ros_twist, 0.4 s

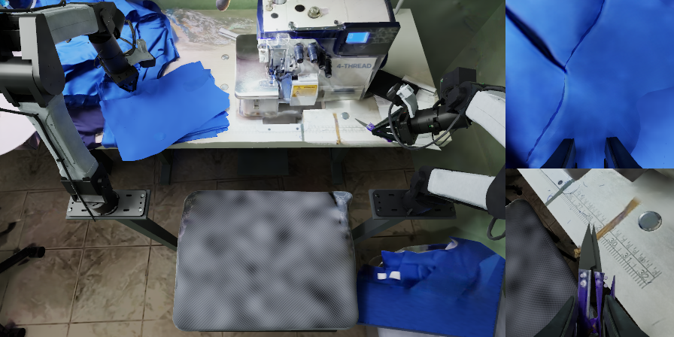R 178 -312 81, 21 70 -68, 78 -54 -31, 19. L 354 388 36, -2 1 -100, -74 -67 0, 20. Camera -218 8 748, 39 1 -92, 0 -100 -1

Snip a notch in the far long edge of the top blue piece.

right_twist: {linear: {x: 0.042, y: -0.111, z: -0.010}, angular: {x: -0.20, y: -0.20, z: 0.14}}
right_gripper: {position: 0.000}
left_twist: {linear: {x: 0.003, y: 0.000, z: 0.031}, angular: {x: 0.00, y: -0.01, z: 0.01}}
left_gripper: {position: 0.019}
